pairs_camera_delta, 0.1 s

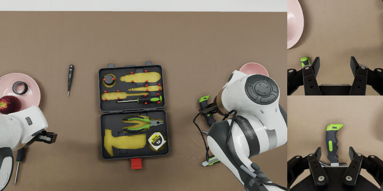R 256 47 802, 1 17 99, 95 -31 4, 67. L -335 125 725, -2 17 99, 97 26 -2, 63. Camera 869, 2 -16 -99

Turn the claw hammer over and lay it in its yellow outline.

R: position x=-6 y=-3 z=+17 rotation rx=+0.6 ry=-2.2 rz=-1.6 grip=-1 | L: position x=+0 y=+0 z=+0 rotation rx=+0.1 ry=-0.1 rz=+0.0 grip=-1
